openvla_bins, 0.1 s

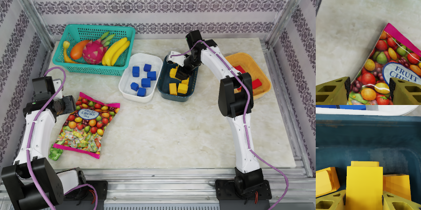R 95 -149 1110, -44 28 86, 26 -87 41, 31. L -368 0 940, -12 -6 99, 97 -22 11, 43. Camera 953, -1 -49 -87

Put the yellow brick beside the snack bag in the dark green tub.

127 129 129 128 129 127 0 128 128 128 128 128 128 119
